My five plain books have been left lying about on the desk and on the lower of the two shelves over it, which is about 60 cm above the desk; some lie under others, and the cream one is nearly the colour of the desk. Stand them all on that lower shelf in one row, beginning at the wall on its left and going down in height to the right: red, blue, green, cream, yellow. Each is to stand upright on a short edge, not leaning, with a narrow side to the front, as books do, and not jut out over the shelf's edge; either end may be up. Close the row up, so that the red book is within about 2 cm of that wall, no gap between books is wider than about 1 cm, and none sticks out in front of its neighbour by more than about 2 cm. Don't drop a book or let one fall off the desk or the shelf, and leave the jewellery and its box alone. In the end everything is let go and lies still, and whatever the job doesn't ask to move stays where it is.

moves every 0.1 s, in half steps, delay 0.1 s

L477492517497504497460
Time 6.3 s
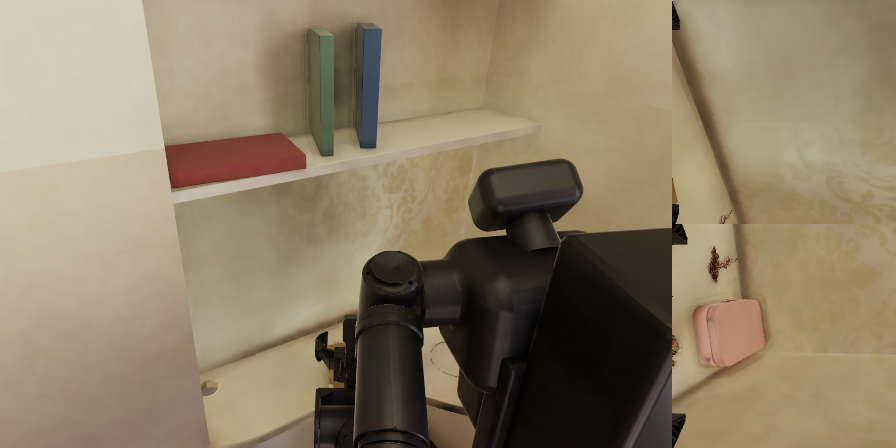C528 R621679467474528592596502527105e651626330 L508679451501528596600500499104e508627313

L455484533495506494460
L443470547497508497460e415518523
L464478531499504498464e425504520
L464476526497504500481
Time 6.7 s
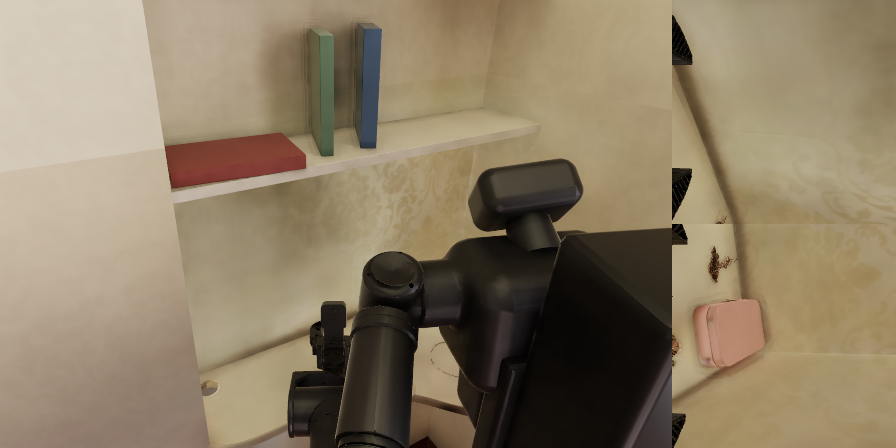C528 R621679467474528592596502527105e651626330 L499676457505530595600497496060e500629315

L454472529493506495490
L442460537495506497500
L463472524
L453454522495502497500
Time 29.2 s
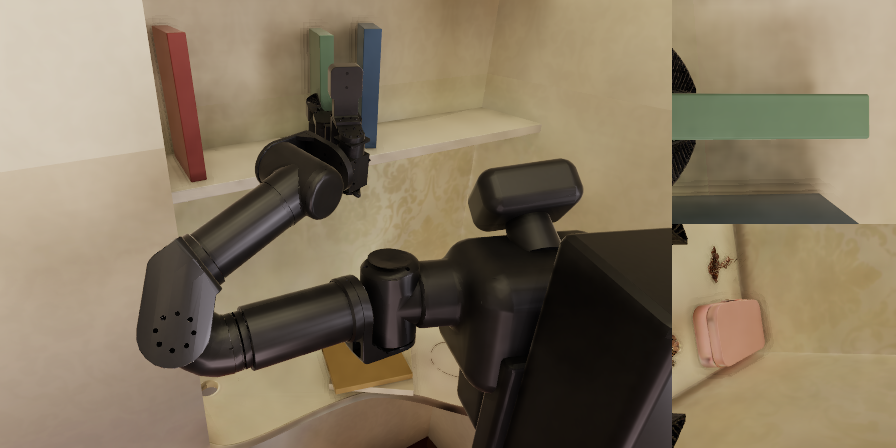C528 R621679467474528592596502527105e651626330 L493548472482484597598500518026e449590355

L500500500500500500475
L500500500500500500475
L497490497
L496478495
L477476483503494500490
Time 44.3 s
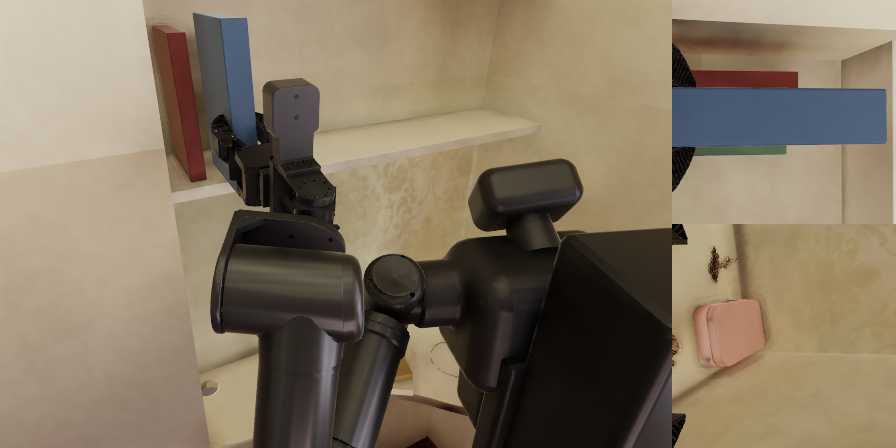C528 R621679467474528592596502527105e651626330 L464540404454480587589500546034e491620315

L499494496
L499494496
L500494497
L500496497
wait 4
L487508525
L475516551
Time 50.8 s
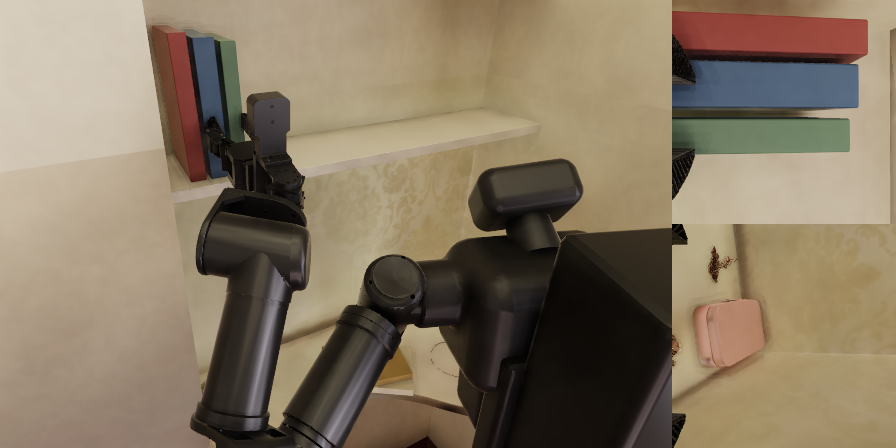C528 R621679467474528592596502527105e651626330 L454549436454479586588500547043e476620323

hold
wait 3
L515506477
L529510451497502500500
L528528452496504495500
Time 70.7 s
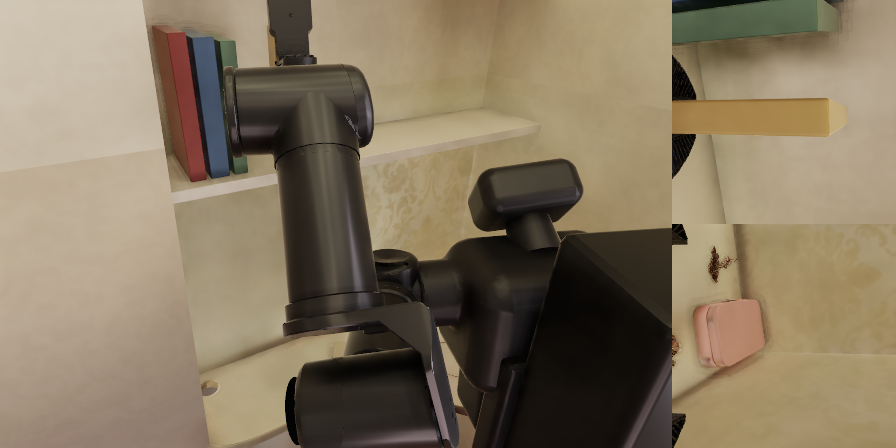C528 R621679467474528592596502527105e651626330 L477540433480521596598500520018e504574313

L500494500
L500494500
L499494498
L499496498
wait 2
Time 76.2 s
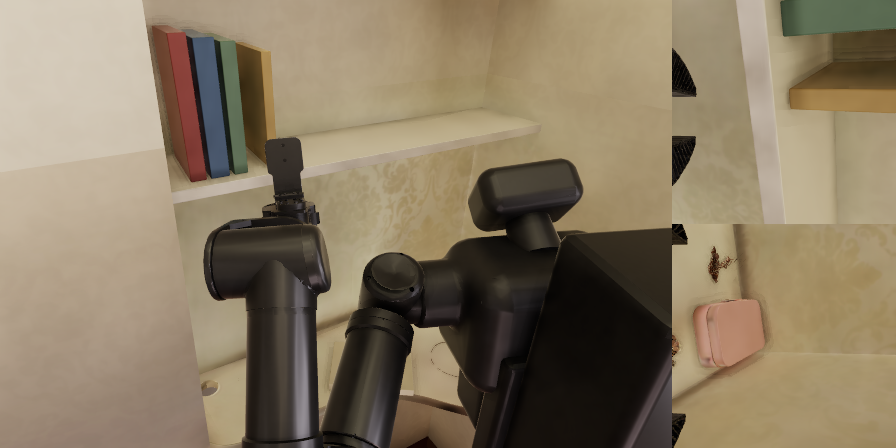C528 R621679467474528592596502527105e651626330 L477592432488531594599494514027e492618314

L508570512493516492500
L510570515493516492500
L508540509498508494500
L507540515495508494500
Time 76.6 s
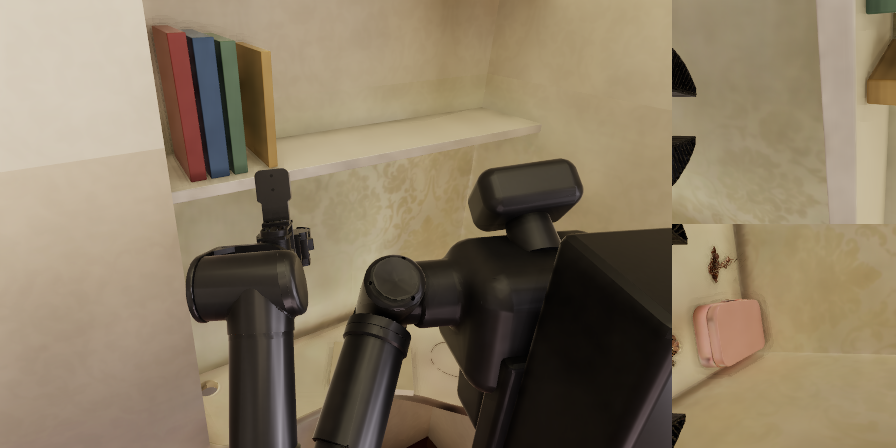C528 R621679467474528592596502527105e651626330 L478605434498535594599491506027e488628319

L504558523492510494500
L508568528491514492500
L509540516495510494500
L510540518495508494500e498508504
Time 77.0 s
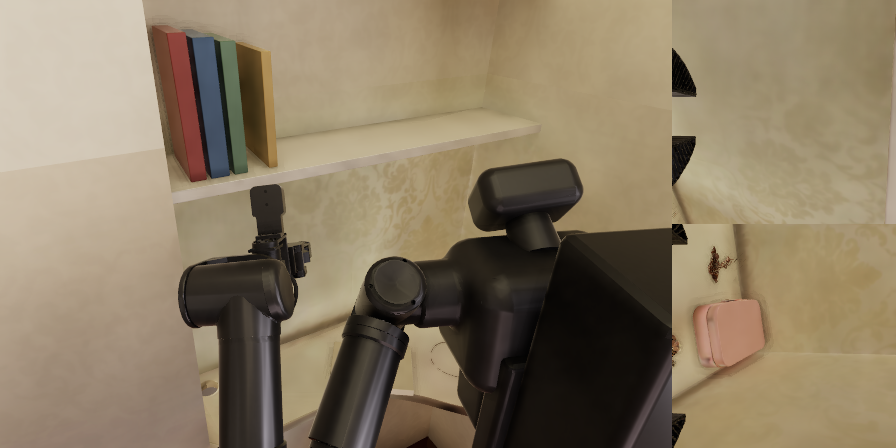C528 R621679467474528592596502527105e651626330 L478615439505540592599487500027e485632323

L507558523492510497500e497510508
L511570528489512493500
L510540518493508495500
L514540517493508495500
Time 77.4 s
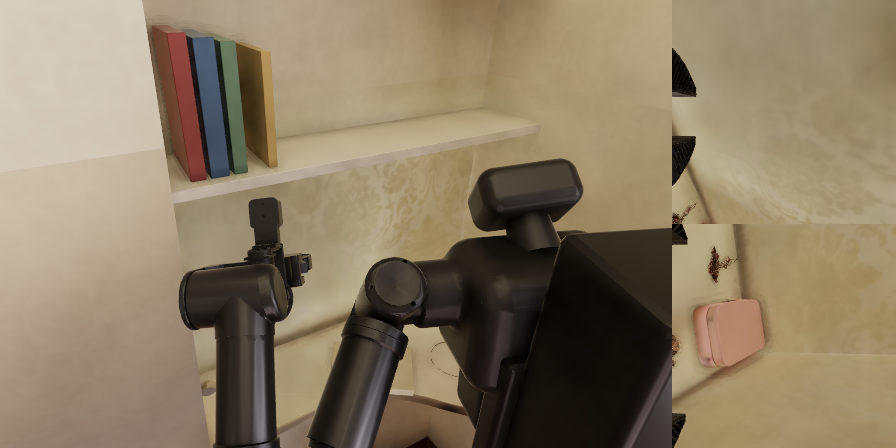C528 R621679467474528592596502527105e651626330 L479625444512544589599484495027e483635325

L512556524492508497500
L519568528489510496500e488504510
L517540517493506498500e494494500
L519542516493506498500
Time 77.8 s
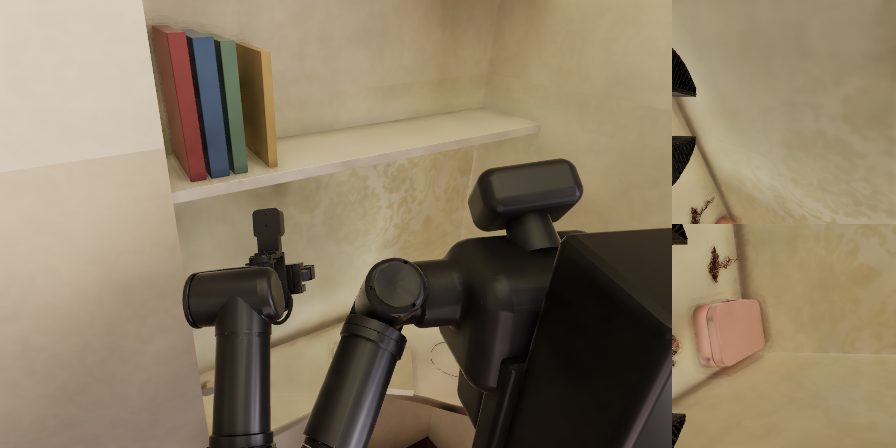C528 R621679467474528592596502527105e651626330 L481636448516549586598482491027e481636328

L518556524490506498500
L525566529489508496500
L517540517493506498500
L519538516494506500500e487496506
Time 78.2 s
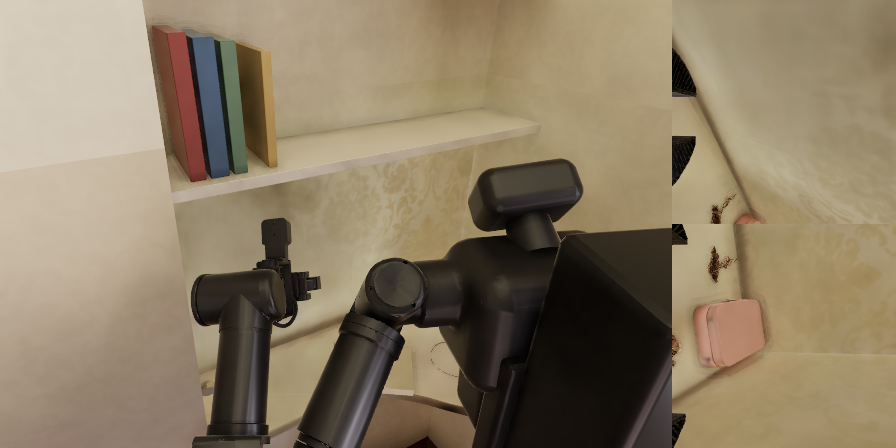C528 R621679467474528592596502527105e651626330 L484646453520554582598481489027e477636331

L521552524493504501500e481494511
L532566525489506499500
L522542513492506499500
L522540513493504501500
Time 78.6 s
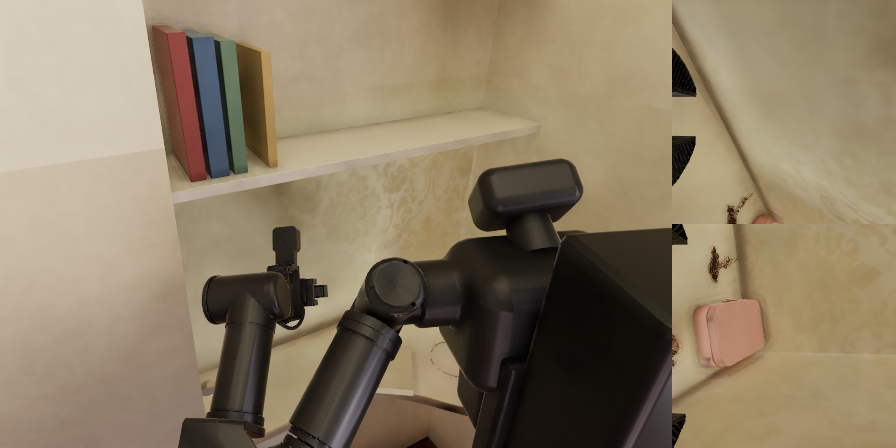C528 R621679467474528592596502527105e651626330 L488657458521559578598482487027e473636334

L523554520493502504500
L535564523491504502500
L526538512493504501500
L526538512494504502500
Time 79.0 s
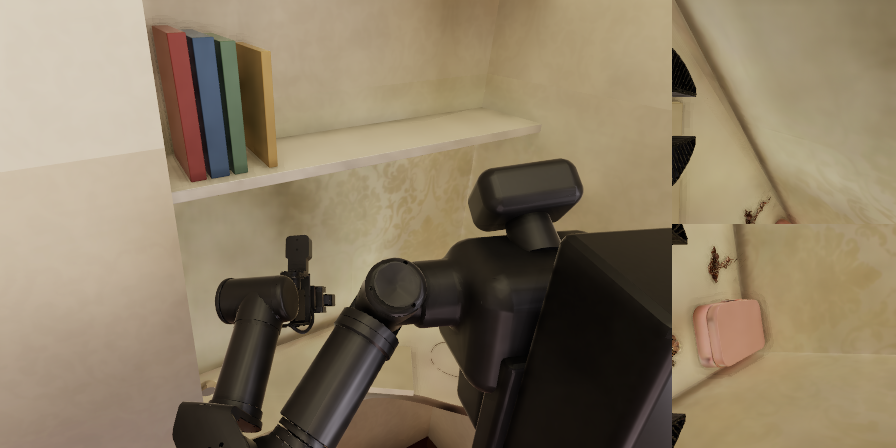C528 R621679467474528592596502527105e651626330 L493666461521563575598484486027e470637338

L527552519494502505500
L540564519491504505500
L525540510494504502500
L526538509494502502500
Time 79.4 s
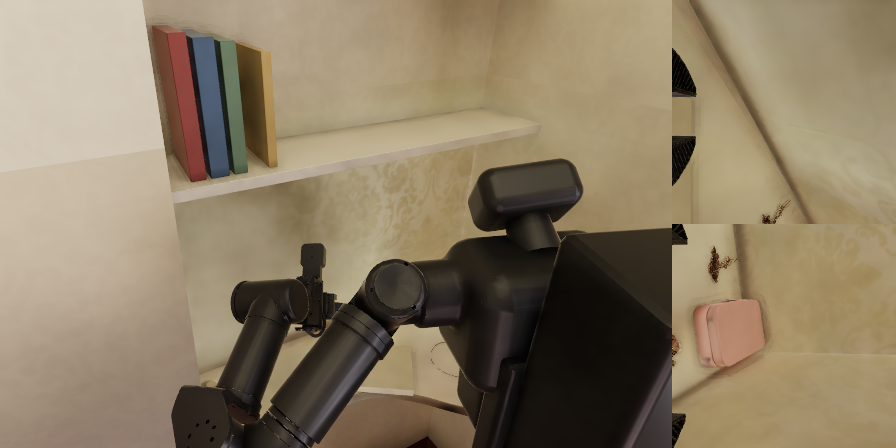C528 R621679467474528592596502527105e651626330 L498676465520567572598488485027e465637344

L528552518494500505500
L541562517492504507500
L526538509494504502500
L528538508494504502500
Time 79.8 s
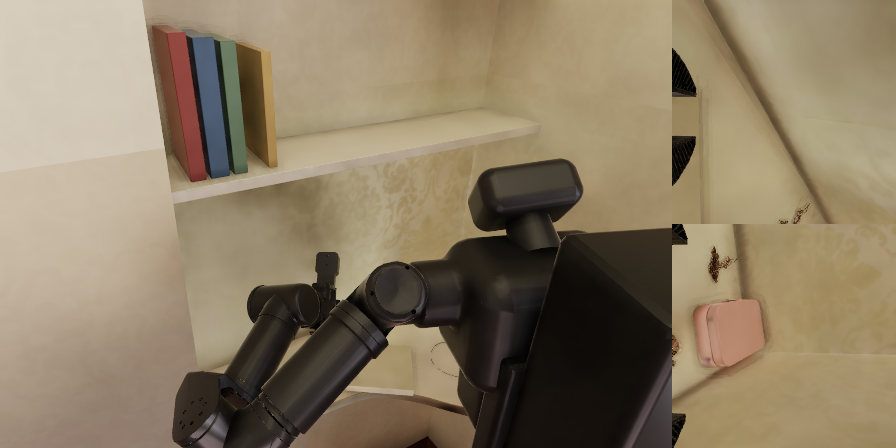C528 R621679467474528592596502527105e651626330 L503685468517570569598491484027e462639351

L531552515495500507500
L540558513492502507500
L531538508495504504500e487506540
L522528510497502503500e493508532
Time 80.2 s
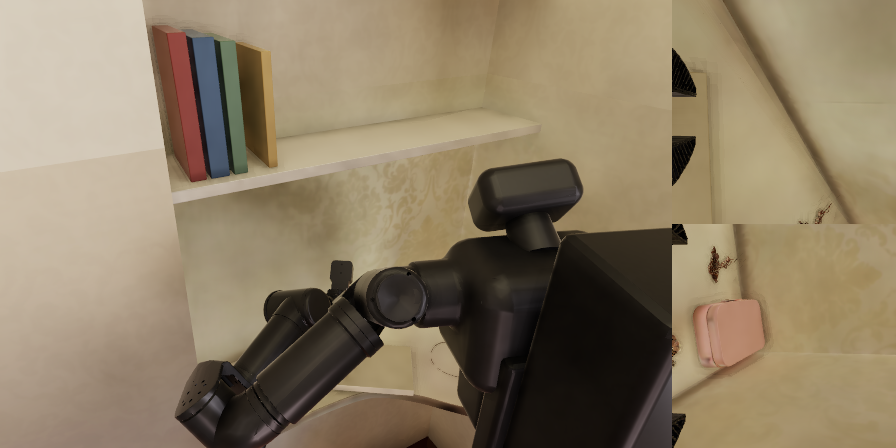C528 R621679467474528592596502527105e651626330 L509694471514573567599495484027e460641359

L518532508495500504500
L519528507495502504500
L518524506
L512518505498500501500
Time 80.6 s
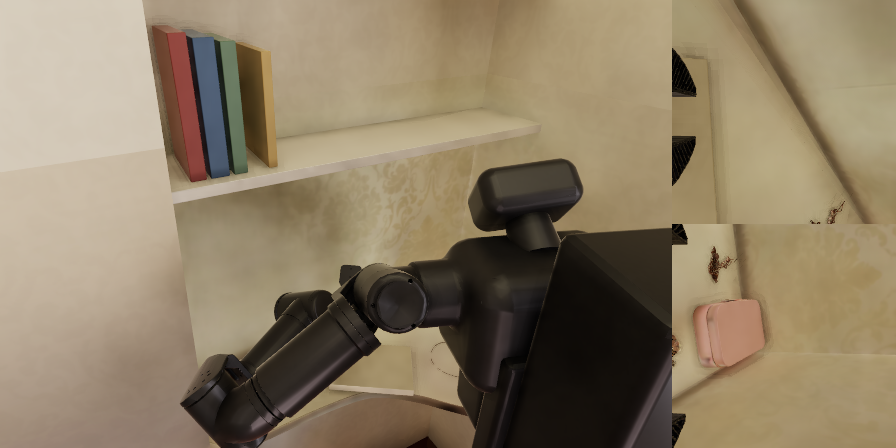C528 R621679467474528592596502527105e651626330 L512699472513575565599498483027e460644364

L510516502497500503500
L508514503
L508514503
L508514503498500501500
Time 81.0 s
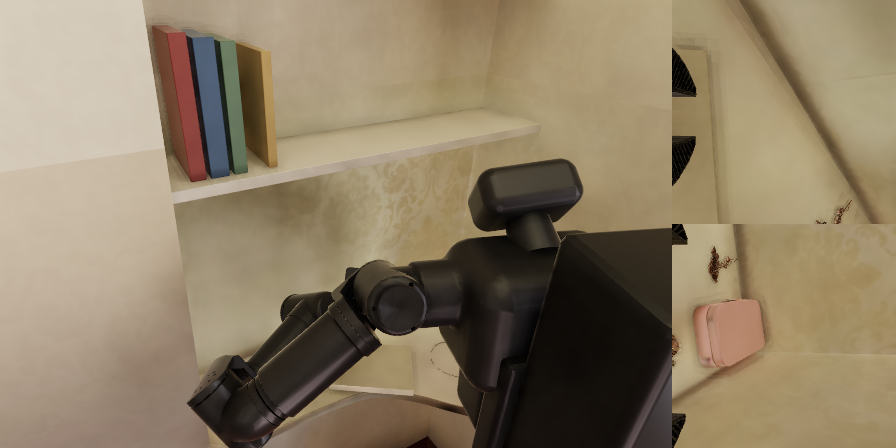C528 R621679467474528592596502527105e651626330 L513702473511576564599499483027e461647366

L510514502
L506508500
L502504499
hold
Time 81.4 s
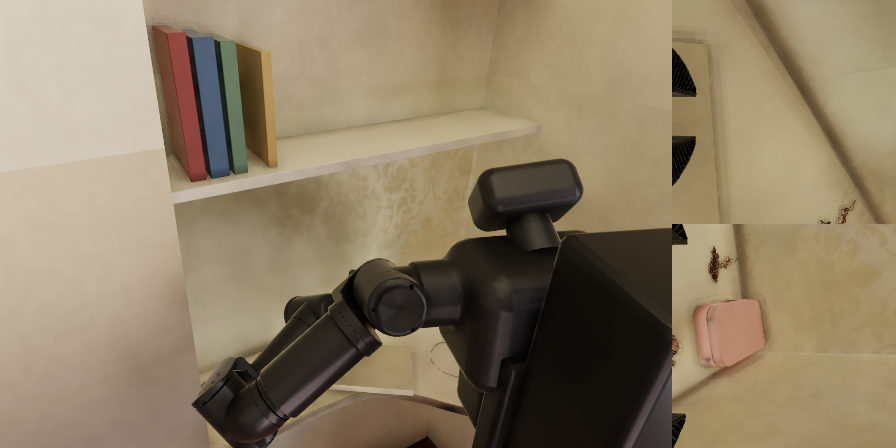C528 R621679467474528592596502527105e651626330 L515704473511576564599500483027e463649368

hold
L515516521497498500516
L531530542496494501516
L541532554497494500511
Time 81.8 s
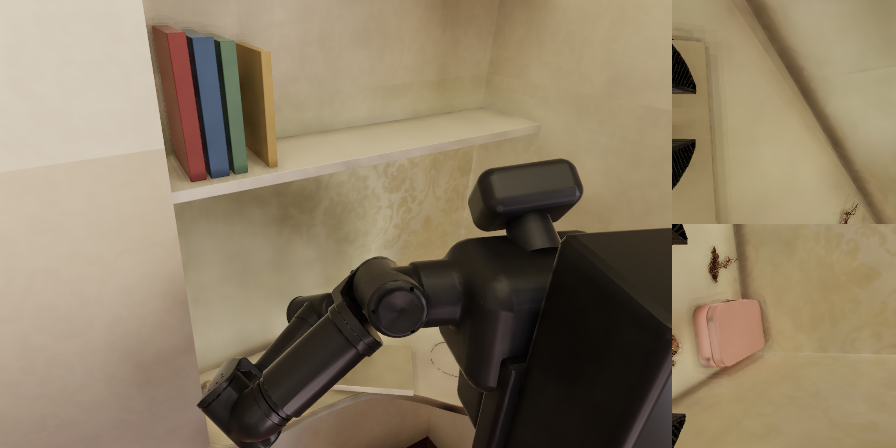C528 R621679467474528592596502527105e651626330 L518708479508577563599500486040e467654373

L529516533
L524518534497498500500
L529530546497496500500
L536534551497494500500
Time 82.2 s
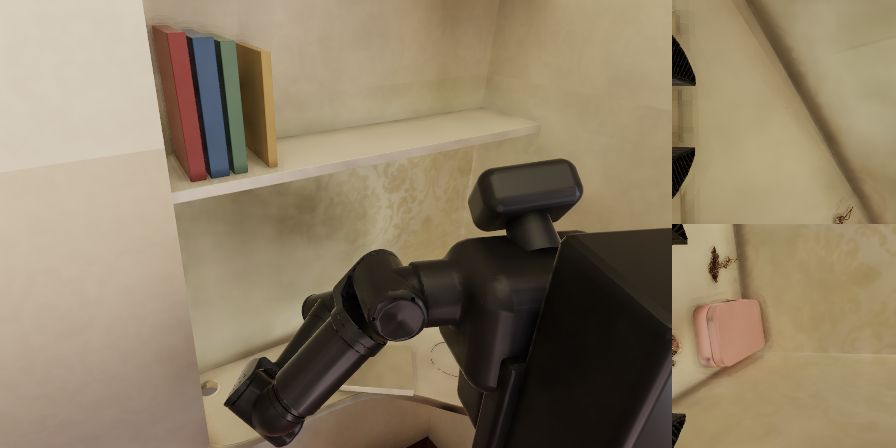C528 R621679467474528592596502527105e651626330 L523712486507578562599500489042e473661381

L524544540
L516554531
L505546506
L502532487
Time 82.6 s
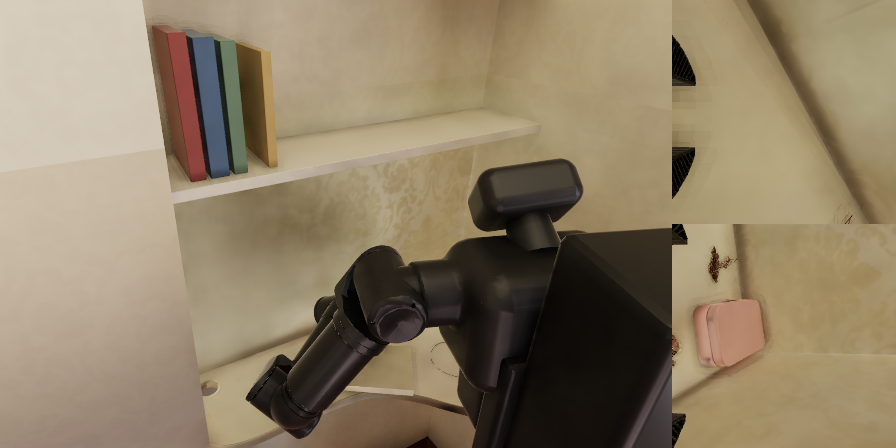C528 R621679467474528592596502527105e651626330 L526721492506578562600500491042e479665386

L499516472
L497508460
L498502457
L497506453
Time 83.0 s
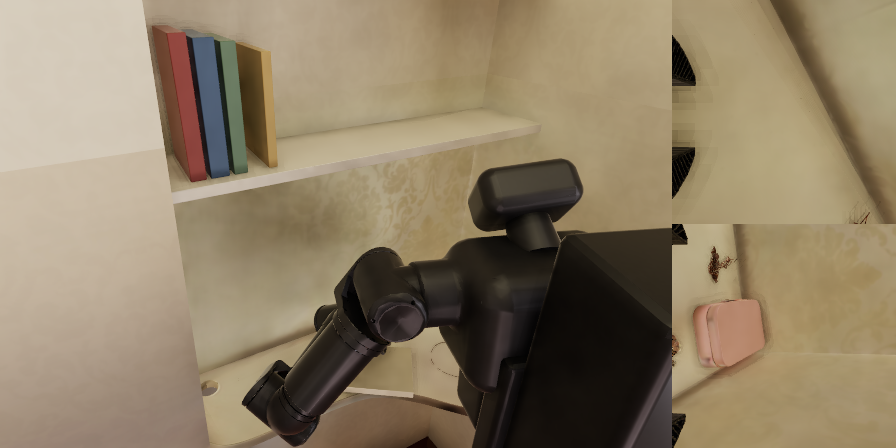C528 R621679467474528592596502527105e651626330 L526722487506578562600500491042e477664381

L495508451
L495510449
L497510453
L498510457
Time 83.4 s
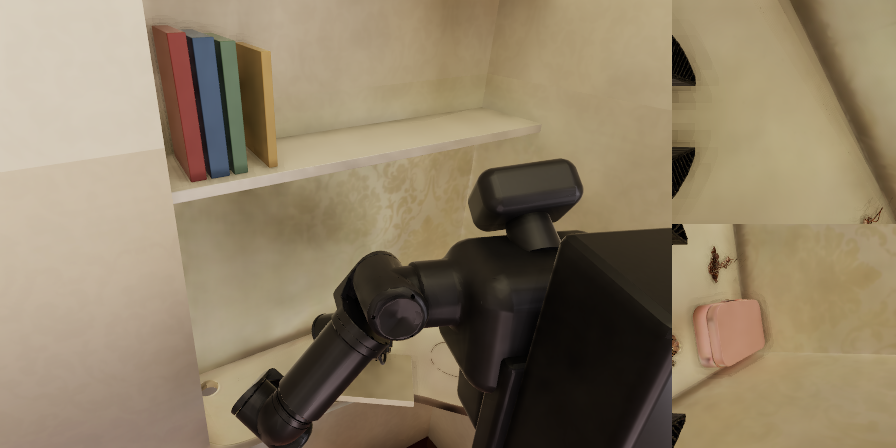C528 R621679467474528592596502527105e651626330 L525721479506578563600500491042e474661375

L499490477
L500472494
L500460487504494489500
L496456474513486478500e493476427
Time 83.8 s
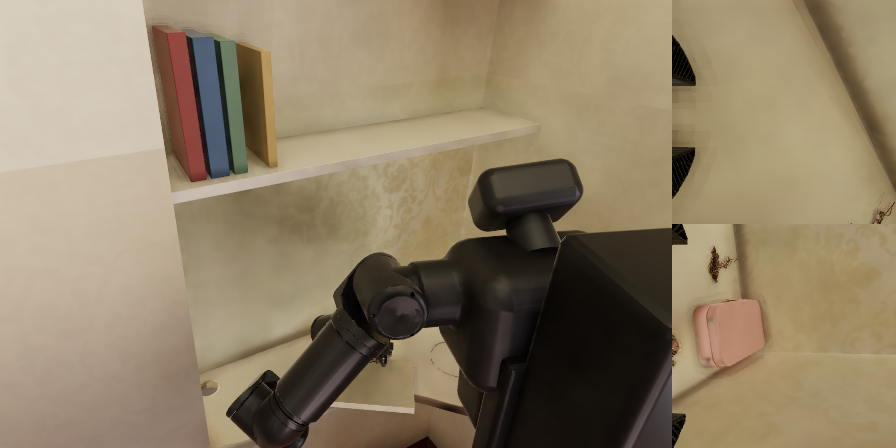C528 R621679467474528592596502527105e651626330 L525716476507577563600497492042e473659369

L497478453511484472500e495466402
L497492447508484469500
L494498447508484469500
L494500447508484469500
